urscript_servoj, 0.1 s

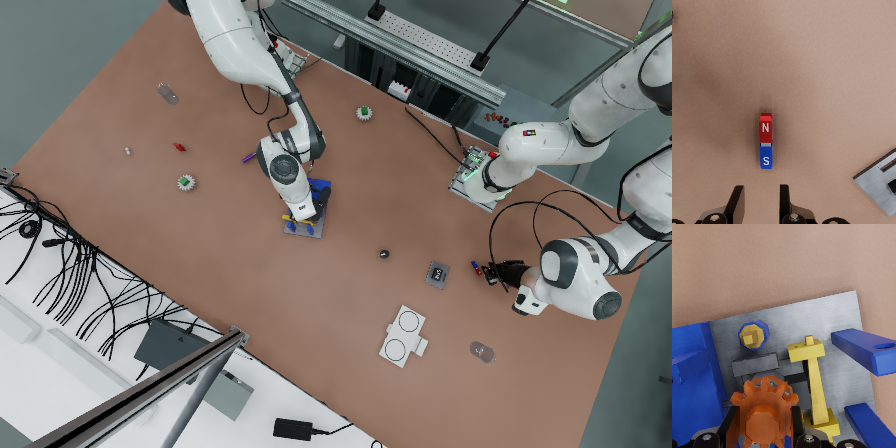R joints 38 35 11 -97 -10 133 -45, 455 -25 77, 0 1 -100, 99 15 0, 38. L joints 29 -5 -3 -156 -13 136 -19, 306 652 84, -14 -21 -97, 82 -57 0, 27. Camera 594 201 971, -16 -10 -98, -51 86 -1
servoj([0.6704, 0.6141, 0.1923, -1.6995, -0.1660, 2.3269, -0.7839]) # right
rq_move(146) # right
servoj([0.5140, -0.0814, -0.0470, -2.7239, -0.2183, 2.3697, -0.3360]) # left
rq_move(178) # left

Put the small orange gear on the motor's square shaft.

servoj([0.6711, 0.6103, 0.1920, -1.6994, -0.1638, 2.3213, -0.7866]) # right
rq_move(147) # right
